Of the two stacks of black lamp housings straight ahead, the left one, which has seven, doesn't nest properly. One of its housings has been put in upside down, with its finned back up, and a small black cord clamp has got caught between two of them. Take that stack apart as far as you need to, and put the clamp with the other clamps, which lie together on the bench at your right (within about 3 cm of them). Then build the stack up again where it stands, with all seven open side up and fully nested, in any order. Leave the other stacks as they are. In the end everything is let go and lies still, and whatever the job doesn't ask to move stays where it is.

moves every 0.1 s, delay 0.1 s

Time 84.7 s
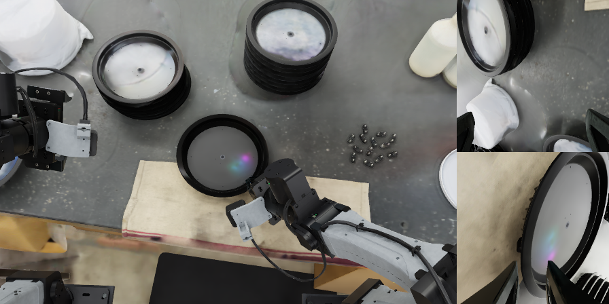C565 R521697321457573554455432558026 L432659337515578561488562423097

R497512507
R499508505
R500506504
R501504502
R501504502
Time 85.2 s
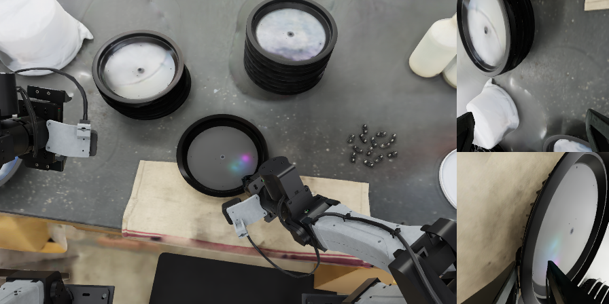C565 R520700323457573553455432558026 L432659337515578561488562423097

R502503502499501500474
R502503501499501500474
R502502501500501500491
R502502502500501500491
R502502501500501500491
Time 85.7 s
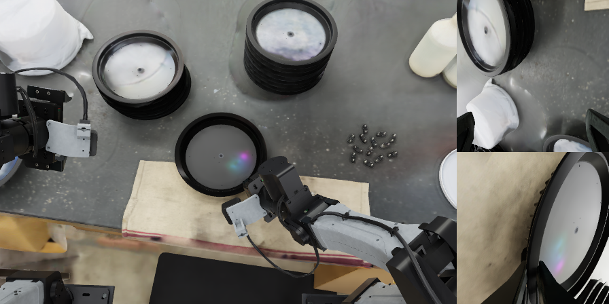C565 R520701323458574553455432558010 L432659337515578561488562423097

R502494501
R501485500
R501471500
R500458501
R497461506504501503491
